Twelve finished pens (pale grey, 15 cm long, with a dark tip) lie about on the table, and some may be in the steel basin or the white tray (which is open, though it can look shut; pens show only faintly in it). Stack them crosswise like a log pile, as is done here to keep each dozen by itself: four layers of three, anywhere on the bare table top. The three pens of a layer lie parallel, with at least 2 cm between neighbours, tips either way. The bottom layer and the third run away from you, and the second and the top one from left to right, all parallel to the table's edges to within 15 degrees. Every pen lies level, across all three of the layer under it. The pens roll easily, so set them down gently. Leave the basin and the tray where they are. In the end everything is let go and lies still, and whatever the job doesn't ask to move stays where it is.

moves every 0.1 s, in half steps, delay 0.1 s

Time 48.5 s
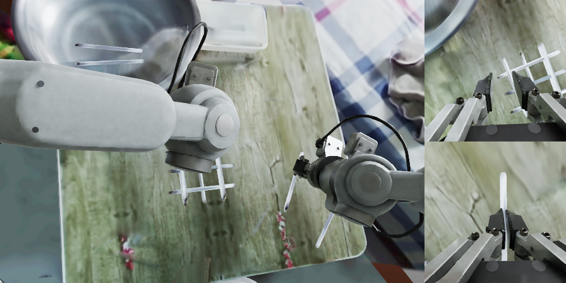C568 R600702300509597523594499467007e672591270 L527685316510597523595498470025e443572278

R401478512500474502494 L407480616503558504500e463450466
R404488511502476500494 L408480618503558504500
R405492513502476500494e439530548 L408480620503558504500
R405492515500476502494e439528544 L404482621500558502500
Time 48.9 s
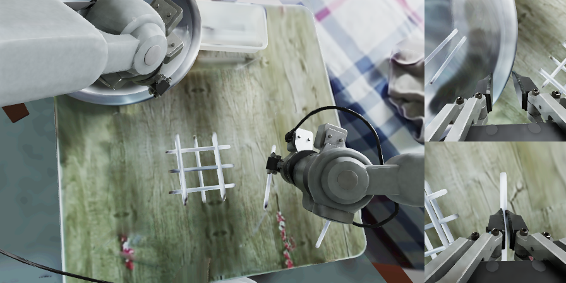C568 R580700301504597525599499485007e661595279 L512682337519596518573499431025e439562275

R405494515500476502494 L402480623500562502500e555438545
R407496513500476500494 L394478631501568504500e574452560
R407494515502476500494 L392514623503570508500e583502568
R409494516502478500494 L400552610503566508500
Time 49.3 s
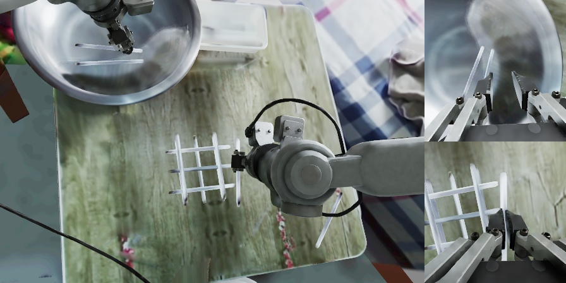C568 R561699303499597525600500503007e649599287 L498680359527596508533499406025e449560282

R421496514500480500494 L439600558501552506500
R431500514500482500494 L472622523501544504500
R455508512502490500494 L490602502500524502500
R473514507502494500494e471492517 L491572504
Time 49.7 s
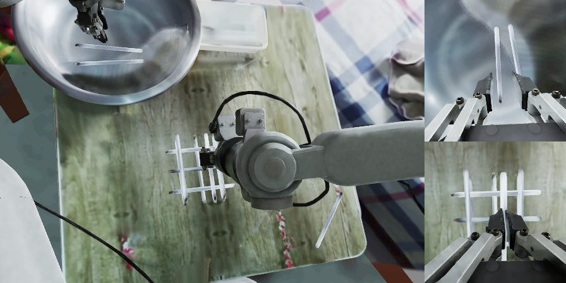C568 R547699304496597525599500515007e638600293 L491701365526597500502499400025e462573291

R491512504e486490511 L493532507
R501504504 L501510504
R501498504 L503498504
L503498504
